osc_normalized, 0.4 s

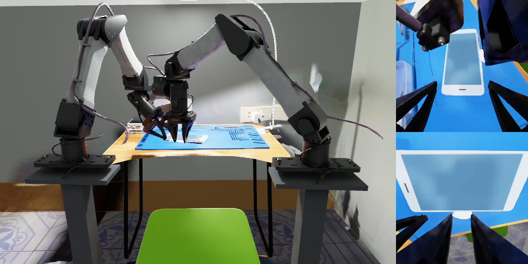R 246 62 22, 0 0 -100, -24 -97 0, 31. L 314 113 25, -17 -69 -70, -97 24 -1, 89. Camera -677 -64 316, 96 7 -28, 7 -100 -1

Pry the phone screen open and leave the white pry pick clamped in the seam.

[-0.008, 0.001, 0.005, 0.000, 0.000, 0.000, -0.21, 0.034, -0.010, 0.114, -0.023, -0.081, 0.000, -1.00]
